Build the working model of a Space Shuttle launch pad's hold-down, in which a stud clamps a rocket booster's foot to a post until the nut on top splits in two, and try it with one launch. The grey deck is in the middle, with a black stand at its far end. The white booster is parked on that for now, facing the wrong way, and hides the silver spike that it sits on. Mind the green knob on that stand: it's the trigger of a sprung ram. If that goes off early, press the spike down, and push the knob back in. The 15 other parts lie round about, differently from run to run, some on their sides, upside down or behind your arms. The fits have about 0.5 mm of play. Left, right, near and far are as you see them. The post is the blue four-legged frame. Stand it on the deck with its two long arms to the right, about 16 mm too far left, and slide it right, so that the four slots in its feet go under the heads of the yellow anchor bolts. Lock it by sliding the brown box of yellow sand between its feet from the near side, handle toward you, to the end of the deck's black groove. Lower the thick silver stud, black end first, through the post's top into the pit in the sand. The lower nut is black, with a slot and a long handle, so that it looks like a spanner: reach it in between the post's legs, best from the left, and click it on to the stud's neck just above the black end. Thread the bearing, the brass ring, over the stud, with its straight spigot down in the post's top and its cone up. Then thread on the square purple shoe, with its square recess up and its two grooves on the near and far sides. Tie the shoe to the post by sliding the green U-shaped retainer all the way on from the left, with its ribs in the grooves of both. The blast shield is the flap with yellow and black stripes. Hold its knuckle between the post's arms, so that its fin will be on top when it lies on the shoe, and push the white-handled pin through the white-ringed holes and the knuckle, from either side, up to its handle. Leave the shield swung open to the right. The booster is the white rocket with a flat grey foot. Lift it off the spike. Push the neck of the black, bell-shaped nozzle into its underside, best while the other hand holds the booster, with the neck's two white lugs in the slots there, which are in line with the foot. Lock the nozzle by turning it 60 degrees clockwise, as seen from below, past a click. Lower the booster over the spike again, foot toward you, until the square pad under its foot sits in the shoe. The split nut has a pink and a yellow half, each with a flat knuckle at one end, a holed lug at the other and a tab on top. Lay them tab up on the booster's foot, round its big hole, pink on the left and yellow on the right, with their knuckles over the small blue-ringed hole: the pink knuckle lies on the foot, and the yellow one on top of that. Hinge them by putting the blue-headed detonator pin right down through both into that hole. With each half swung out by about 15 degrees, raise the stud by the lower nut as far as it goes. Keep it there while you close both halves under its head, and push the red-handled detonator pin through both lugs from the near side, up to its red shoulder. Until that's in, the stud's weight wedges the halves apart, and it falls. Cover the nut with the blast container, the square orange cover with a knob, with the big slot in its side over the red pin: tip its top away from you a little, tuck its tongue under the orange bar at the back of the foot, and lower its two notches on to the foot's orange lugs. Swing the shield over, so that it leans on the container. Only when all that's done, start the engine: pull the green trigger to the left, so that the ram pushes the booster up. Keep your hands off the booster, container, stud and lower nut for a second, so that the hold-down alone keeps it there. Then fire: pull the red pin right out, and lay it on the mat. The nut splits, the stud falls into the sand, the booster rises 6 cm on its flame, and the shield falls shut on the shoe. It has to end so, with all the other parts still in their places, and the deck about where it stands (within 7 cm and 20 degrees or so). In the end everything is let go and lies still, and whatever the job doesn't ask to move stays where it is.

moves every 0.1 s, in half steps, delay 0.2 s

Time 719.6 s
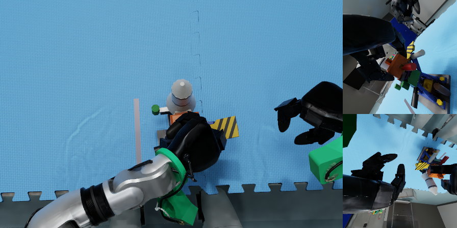C573 R554712307468593482422485561023e584671258 L508721309479574564403492478056e452699263

L500504494
L500504494
L500504494
L500504496
L500504496
hold
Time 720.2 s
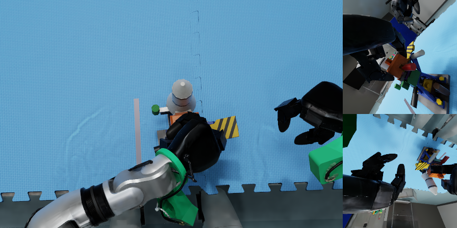C573 R554712307468593482422485561023e584671258 L508721308479574564403492478056e452699263

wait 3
L500500500
L500504500
L500506500
L500506500
L500506500
L500504502
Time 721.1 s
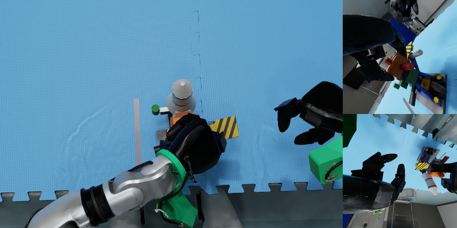C573 R554712307468593482422485561023e584671258 L508722308480575563403491479056e452699262

hold
hold
hold
L500502500500500502531
L500502500500500502531
